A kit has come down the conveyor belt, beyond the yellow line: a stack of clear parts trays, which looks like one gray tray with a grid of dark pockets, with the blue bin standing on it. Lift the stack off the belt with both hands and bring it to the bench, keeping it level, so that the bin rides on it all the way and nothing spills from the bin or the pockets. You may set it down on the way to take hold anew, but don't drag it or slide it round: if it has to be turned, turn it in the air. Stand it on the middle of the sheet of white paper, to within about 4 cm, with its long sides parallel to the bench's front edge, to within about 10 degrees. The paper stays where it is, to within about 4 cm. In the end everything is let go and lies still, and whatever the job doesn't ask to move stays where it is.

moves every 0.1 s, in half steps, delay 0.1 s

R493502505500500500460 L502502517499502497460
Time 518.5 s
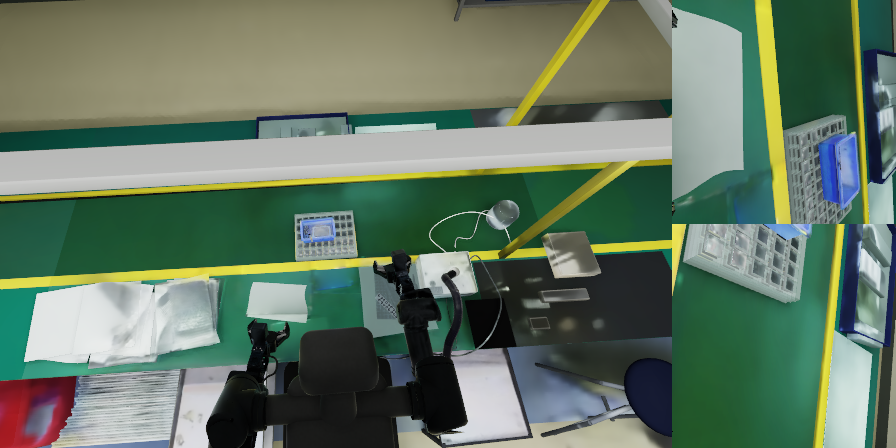C567 R550813348483560578597498522107e569777225 L439813289507559581600500491107e431751167

R484502507498502499460 L502502533497502496460
R463506521496504500460 L501506581497504494460e454564575
R446510532495506502475e489504549 L504510617497506489460e443584615
R436512537496506503488e489502553 L502508636499510490460
R443514537496504500495 L504510637497508489460
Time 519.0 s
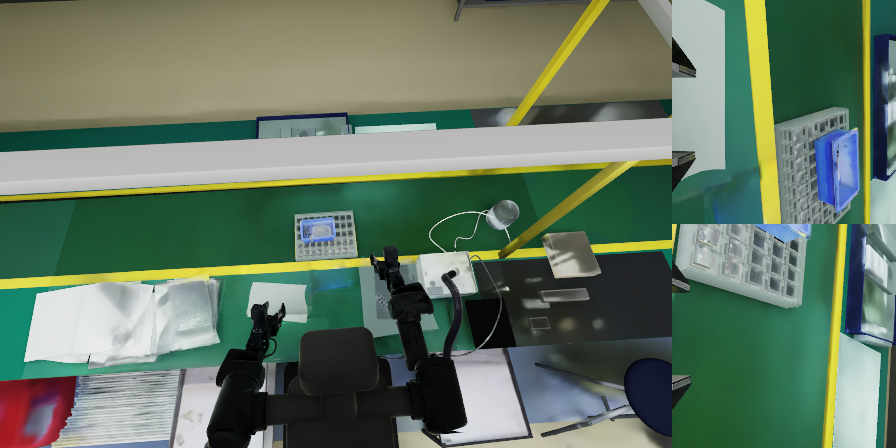C567 R542815352487563577598499518057e565778230 L440817305515562577599492487045e424763182

R438516537495504502500 L503514639497508489463
R438518537495506502500 L505516638497508489476e475540647
R438522537496506500500e474494554 L504520635497508489492e474524646
R436522537496506500500e482492556 L502522636497508489500
R442524539494504499500 L503524634495508488500
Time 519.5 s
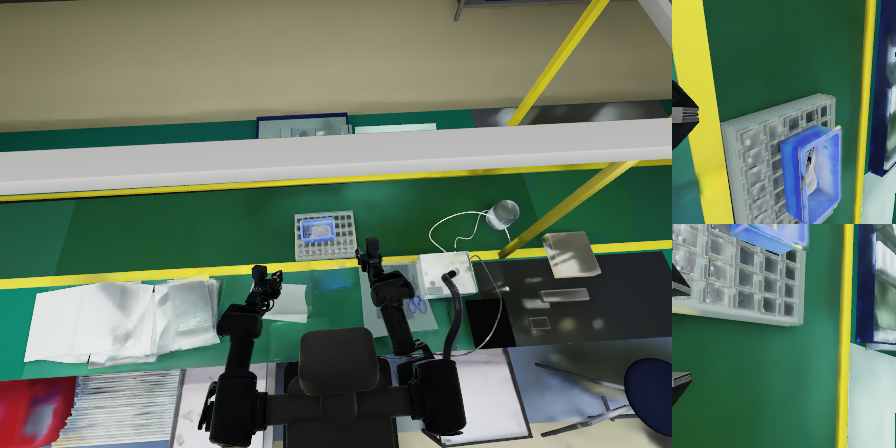C567 R529821359491566574599500513055e558777241 L442822334526563573596482481000e420775214

R438522537495506502500 L505524634495506488500
R442520534495506502500 L507522623495506488500
R448520531496504500500 L506520609496506491500
R467510525 L501512576498504495500
R478506515 L503506548497502496500e495474559
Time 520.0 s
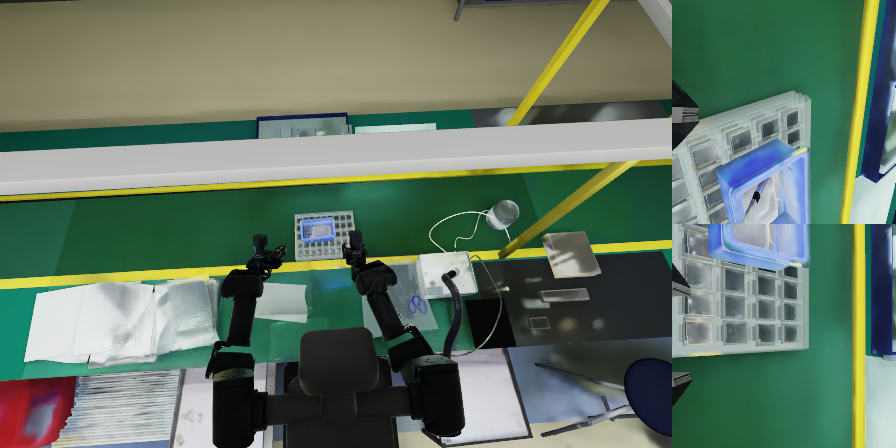C567 R515829367495571571600500507055e551774254 L443830365538563567592470476000e421771248

R489502508e509494517 L502504522e491484529
R495498504e510496510 L498500508
R504496505
R501498503
hold
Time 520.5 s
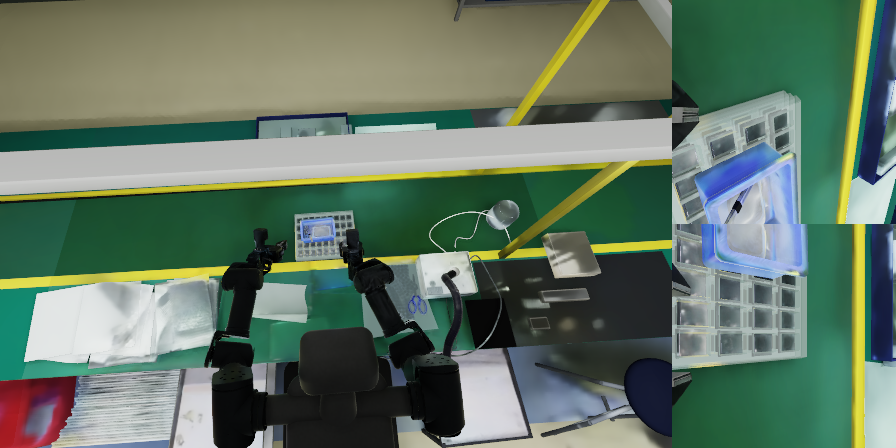C567 R513829368495571571600500507055e552773258 L443831370539564566592469475000e420768255

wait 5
R499506506500502500520 L505510507
R497514514499502502520 L509518512
R493522521499500502514 L520526518
R493524528e511482543 L525532525
R491526525e513480546 L526532524
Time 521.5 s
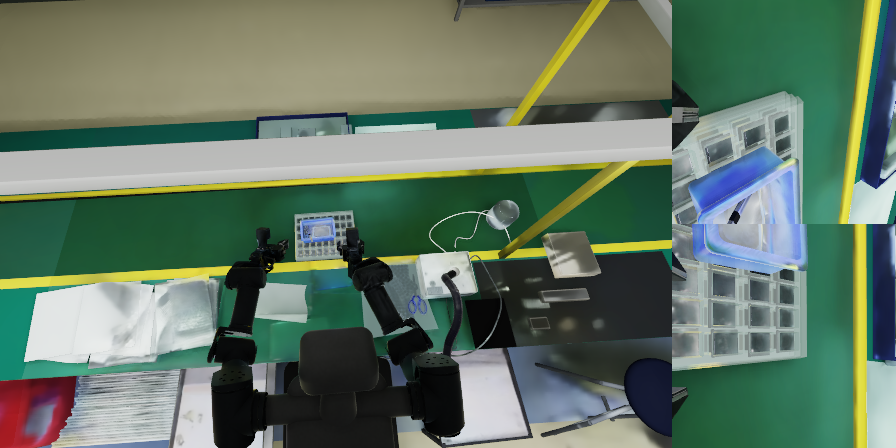C567 R513832371495571571600500506074e551772260 L444834372539564567592469476000e422768258

R501522528 L522528522
R498516520 L518522517e509480533
R494510515 L516516513e505482528
R493510508e508488523 L503510506
R495512502e514488519 L504504505
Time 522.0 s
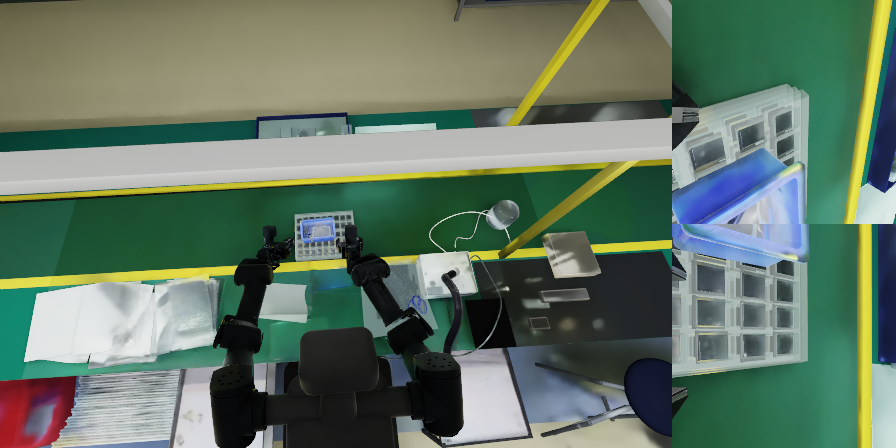C567 R512838376495571571600500506074e551768268 L449841377539564567592469476000e427764267

R504510500500498496460 L505502503
R501506498499500497460 L504500500
R499506497497500501460
R498506495497500501460e507498504
R499506493498500499460
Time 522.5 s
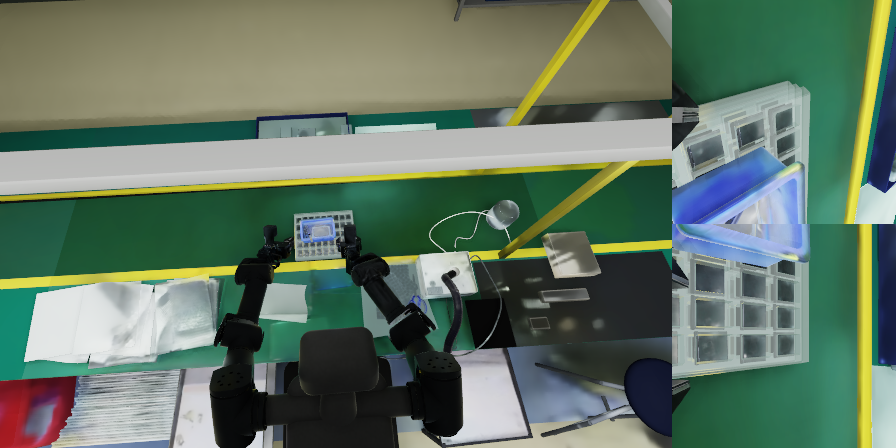C567 R511839377496570571600500506065e553767270 L450841378539564567592469476000e427763268

R500506496
R500506496
R500506496
R500506496
R500506496
R492500498499498502490 L512500500501502498500
R485494498 L525502500
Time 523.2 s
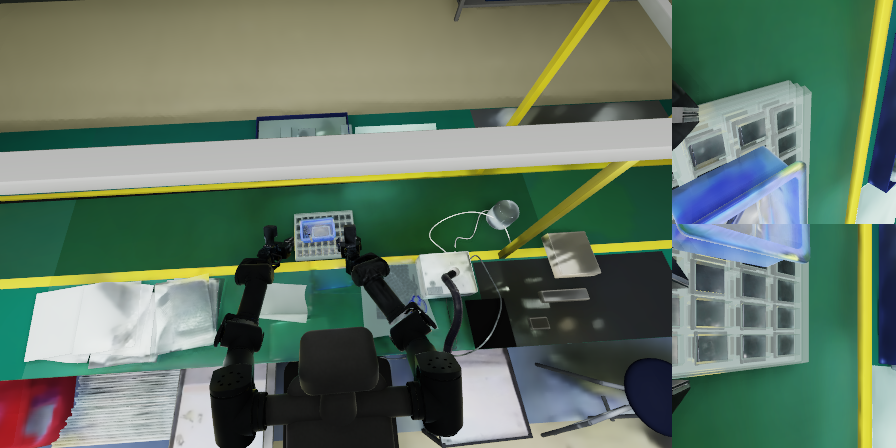C567 R511839377495570571600500507065e554766271 L450841377539564566592469475000e427763268

R476492498500498504490 L528500499500504496500
R467490498501496507490 L535496499501506494500
R464480498502496508490e515494511 L537484500501504494500
R463470497502496508490e521492512 L537476500501504494500
R460452498503492506490 L534458496502506492500e475506484
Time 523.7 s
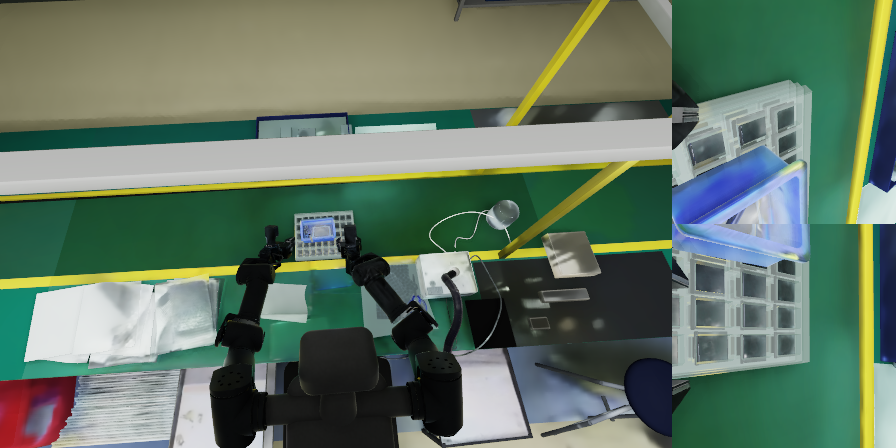C567 R512838376496571570600500506065e556766271 L451842377539564566592470476000e427763267

R455436495502494508490 L530444496502506492500e466506479
R448440482501494510490 L522446485503508495500
R444450473503494511490 L519454474504506493500
R447468480501494510490e510500499 L522472480502506492500
R456480489501494510490e506496506 L532486493501506494500
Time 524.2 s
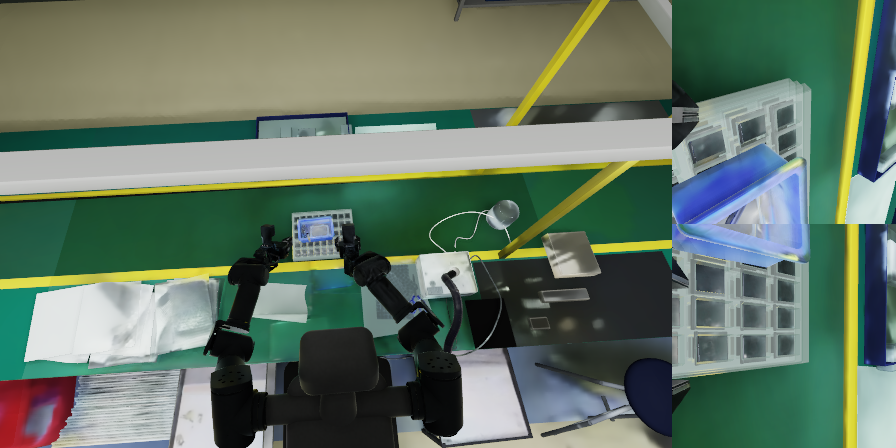C567 R510829373496571571600499506065e560767270 L449833374539564566592469475000e420765261

R460480498502494508490 L535488499502506492500
R460482498501494510490 L534488501502506492500
R460482498501494510490 L534488501502506492500
R460482498501494510490 L535488499501504494500
R460482498502494508490 L534488501501504494500
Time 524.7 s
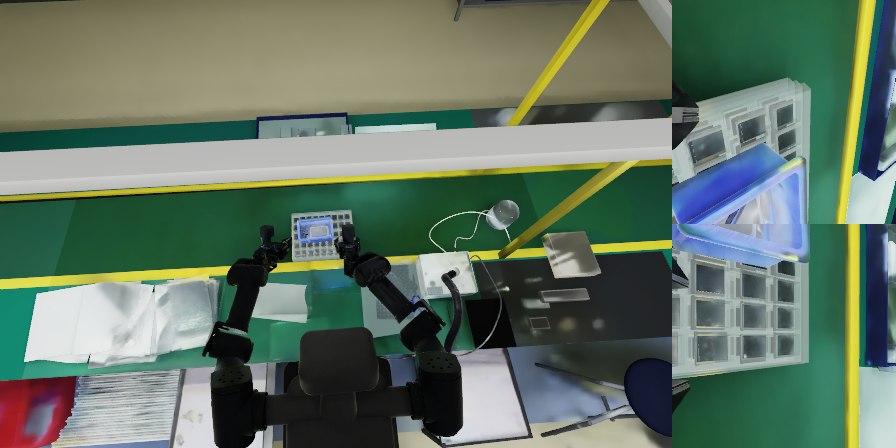C567 R510829373496571571600499507065e562766271 L449832373540564566592469475000e419765260

R460482498502494508490 L534488501502506492500
R460482498502496508490 L534488501502506492500
R460482498501496510490 L534488501502506492500
R460482498501494510490 L534488501502506492500
R454480488501494510490 L530488492501506494500
R449480481502494508490 L523488483501506494500
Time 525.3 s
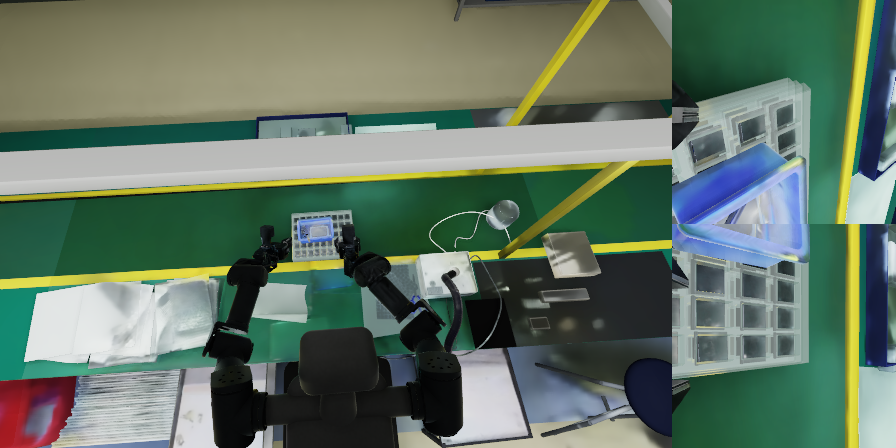C567 R510829373496570571600499507065e562767270 L449832373540563566592469475000e418766259

R434482458500496509490 L508488461500504491500
R424482439500496509490 L498490442500504491500
R406482413500494512490e500518468 L479492419501504494500
R399484398500494512490e498520462 L470494403498504495500
R396488391500492509490 L466498394498506495500
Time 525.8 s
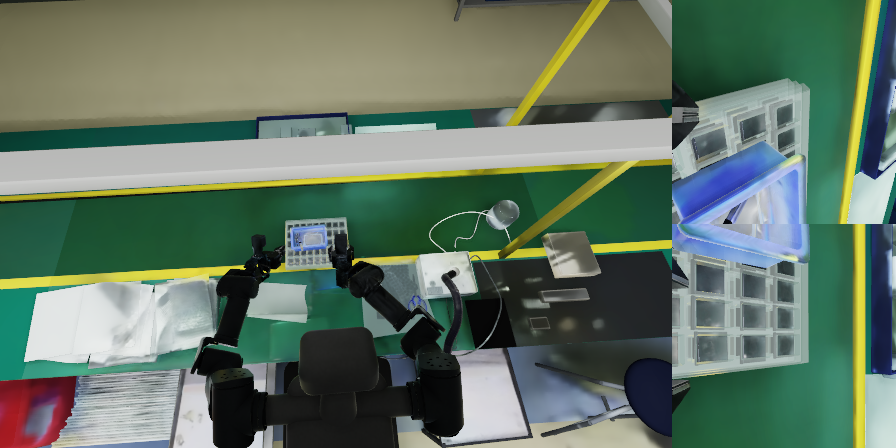C567 R501828360497570571600499505065e562770264 L440830361540563567592469475000e410767246

R397488390499492511490 L464500393499506493500
R398488388499494511490 L463500394499504493500
R399488386499494511490 L463500394498504495500
R398488388499494511490e474512465 L461500393498504495500
R400490387497494510490e473510471 L459500392498504495500
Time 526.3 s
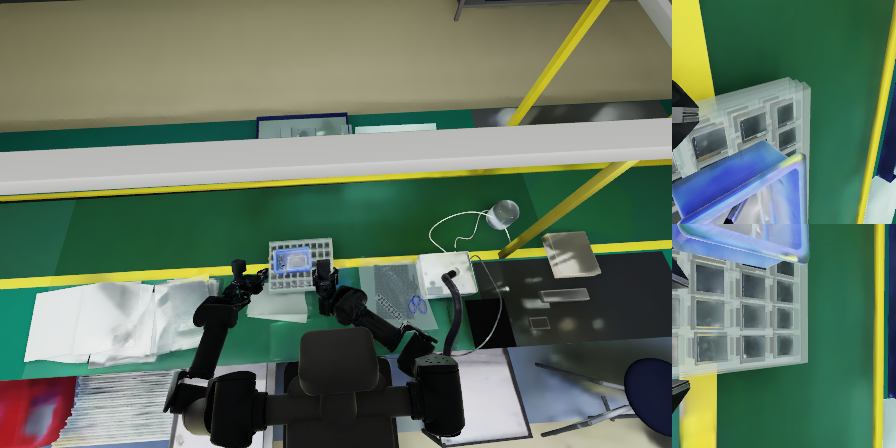C567 R487827338497570571600499506065e558775253 L426831338540563566591468475000e398765225

R401496390498494508490 L460510395499504493500
R403502391500494509490 L461516398501504494500
R412508398497494510490 L468520406
R420508409497496510490 L475520417497504496500
R430504429498496508490 L483518436
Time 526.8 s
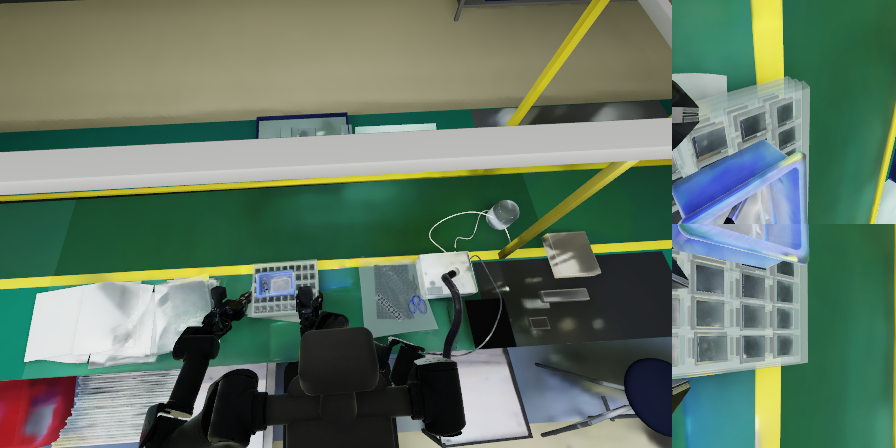C567 R470831313496570572600499506065e551777244 L409834313540563567591469474000e391755204

R437504440498496508490e473498494 L492518445498502495500e509494468
R448500457498496508490e483498506 L504514463499502493500e512502479
R457496474501494507490 L511512476499504493500
R464496487500496509490 L518510492501504494500
R467498489500496509490 L523514497501504494500
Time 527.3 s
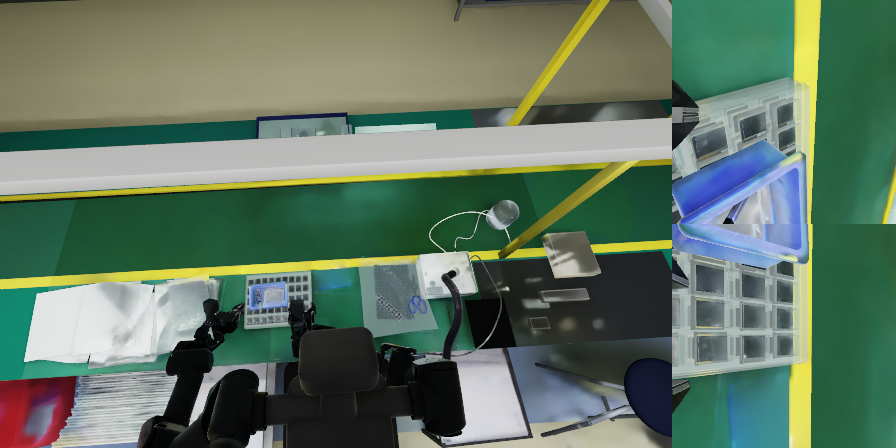C567 R464835304496570571600499506065e546777241 L403838304540563566592469475000e392753199

R474498493501496507490 L522512498500504496500
R480502491500496504490 L516512495
R491504492499496502490 L507510495498500499500
R499506493498498499490 L497510496499498502500
R499506493 L501506498
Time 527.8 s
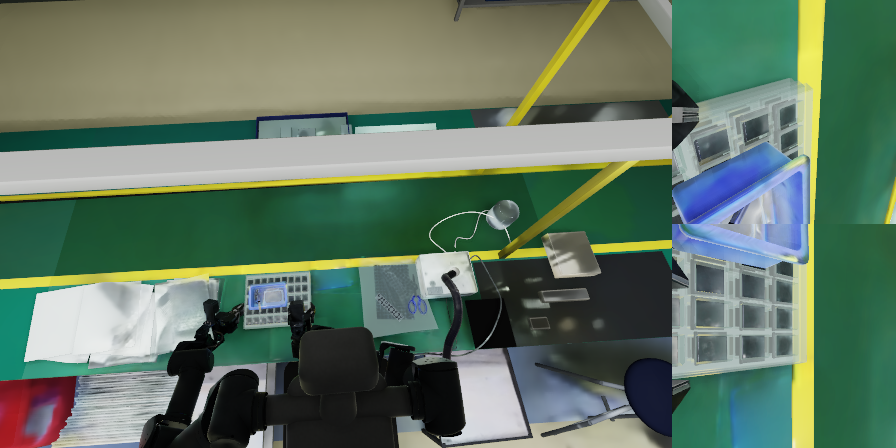C567 R463836304496569572600500506065e546777243 L402840304539563567592470475000e392754200

R499506493 L503502499
R499506493
R499506493
R499506493
R499506493
R499506493
R499506493
R499504493497500501514 L494500499
R499504493497500501511 L485498498
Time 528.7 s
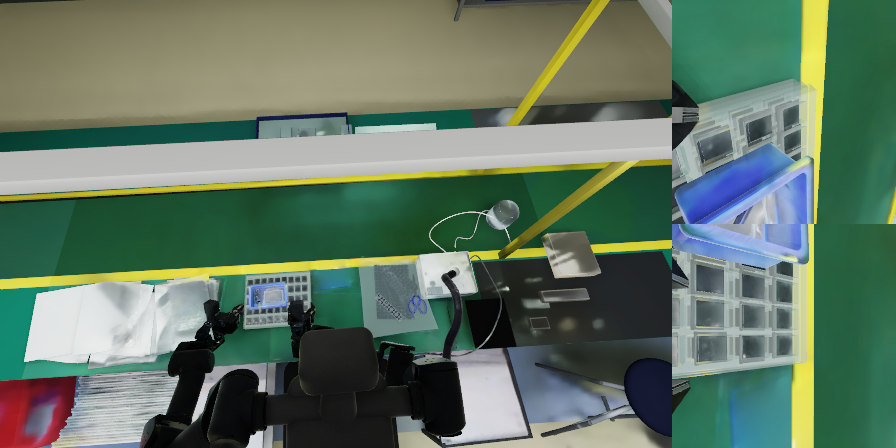C567 R463836304496569572600500506065e546777243 L402841304539564567592470475000e392754199

R499494486497498501509 L479490497
R502484480 L473482499
R508466473 L472466493
R515454465 L470450488
R524448470 L470442488
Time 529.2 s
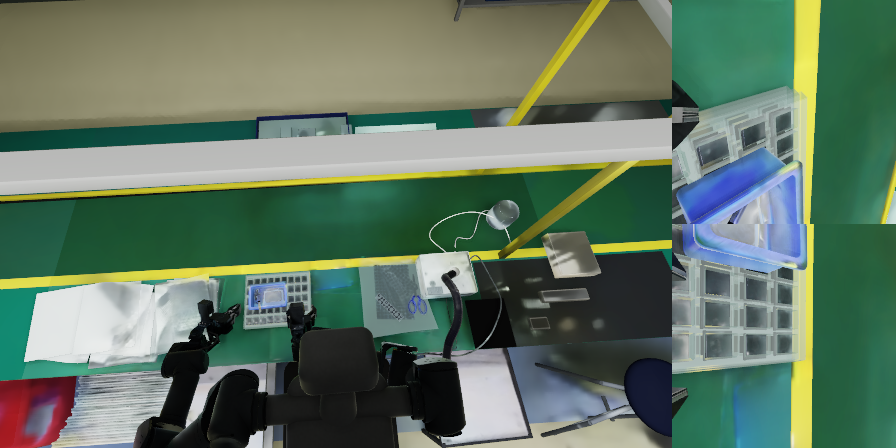C567 R464832300495570571600499507074e549777242 L398836303540563567592469475000e390751198

R534446480 L473442487
R531460490 L478458490
R521474496 L483474493
R511490497e505502487 L490490497
R504498497e499502486 L494496499
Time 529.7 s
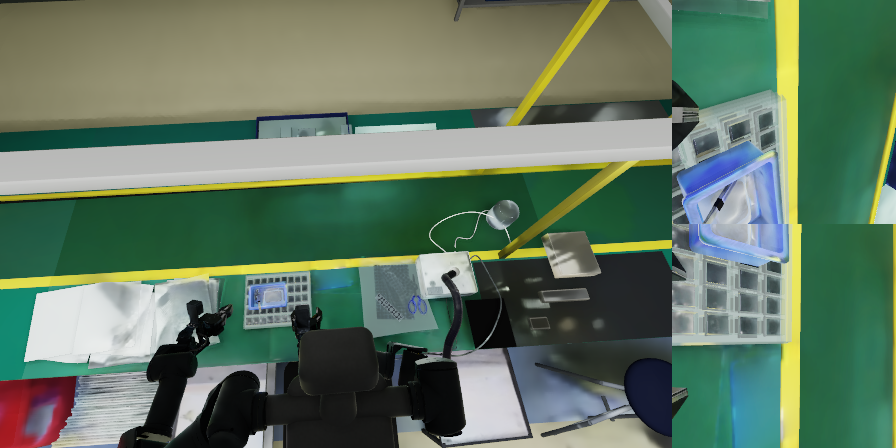C567 R470821297495570572600500508074e556777241 L394825301539563567592469475000e386744194

R501500494 L496498500
R500498496 L495498502
L495498502
L493500501
L496500500
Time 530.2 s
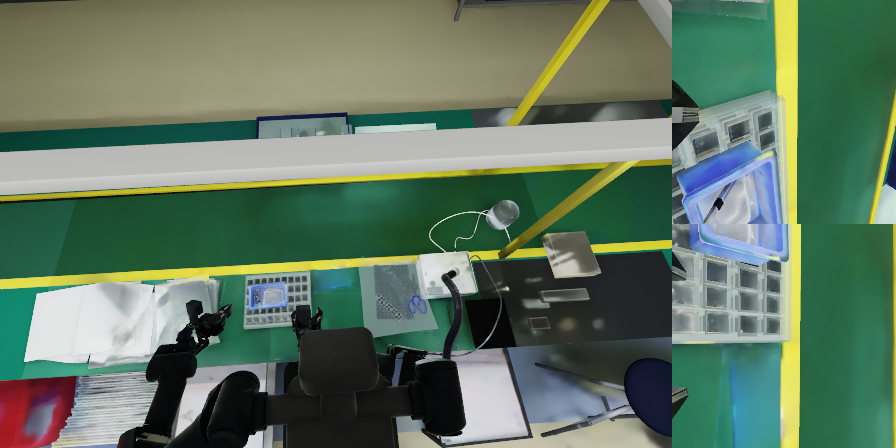C567 R470821297495570571600500507074e556778239 L394825301539563567592469475000e386744194

hold
hold
hold
hold
hold
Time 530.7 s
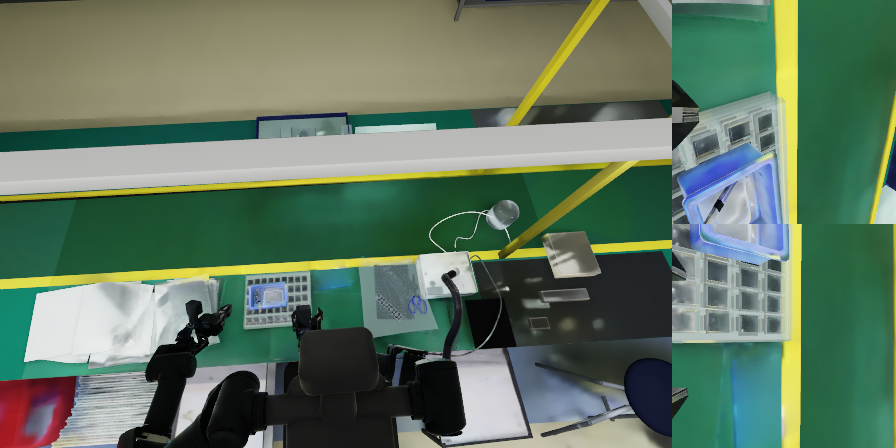C567 R470821297495570571600500507074e557778239 L394825301539564567592469475000e386744194

hold
hold
hold
hold
hold
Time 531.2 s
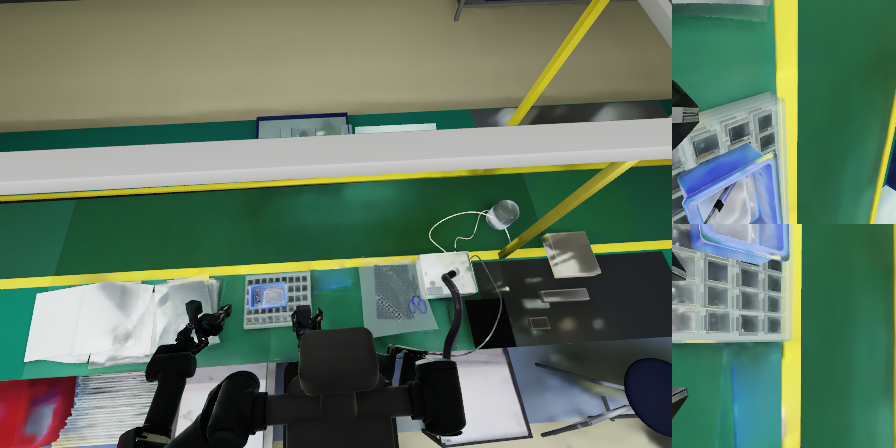C567 R470821297495570571600500507074e557778239 L394825301539564567592469475000e386744194

hold
hold
hold
hold
hold
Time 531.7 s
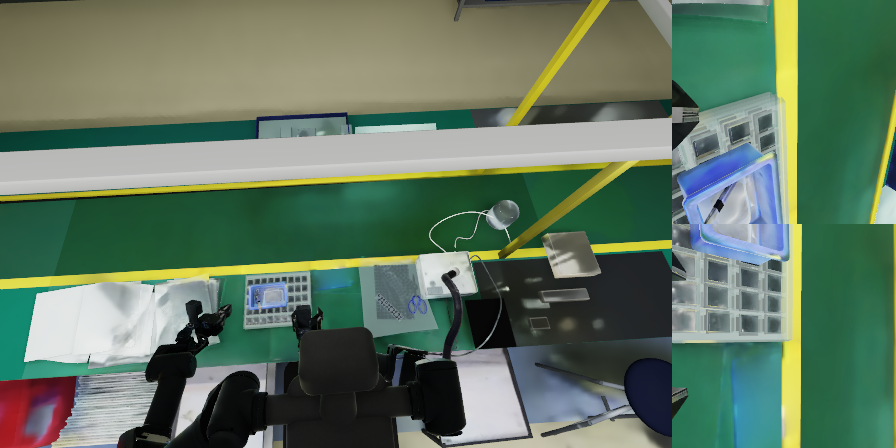C567 R470821297495570571600500507074e557778239 L394825301539564567592469475000e386744194

done
